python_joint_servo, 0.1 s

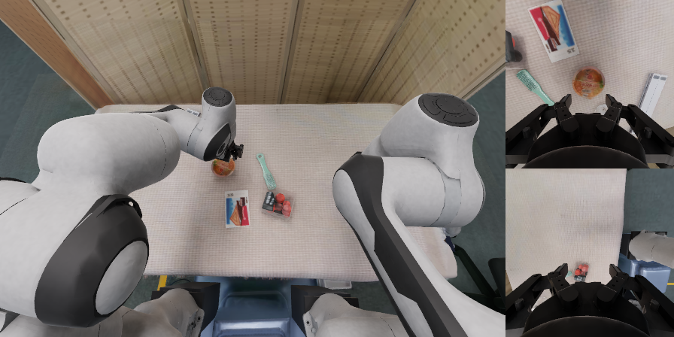R joints 0 -41 0 -155 1 112 45, 320 -248 304, -3 1 -100, -100 1 3, 85. L joints -14 14 -1 -130 10 144 124, 520 119 117, 3 9 -100, 22 97 10, 71. Camera 132 -14 878, 40 3 -92, 3 -100 -2
right.servo_j([0.008, -0.722, -0.001, -2.701, 0.013, 1.951, 0.791])
right.gripper.move(0.085)
left.servo_j([-0.249, 0.244, -0.020, -2.274, 0.182, 2.515, 2.162])
left.gripper.move(0.071)

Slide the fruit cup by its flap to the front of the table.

left.servo_j([-0.247, 0.390, -0.038, -2.152, 0.236, 2.550, 2.325])
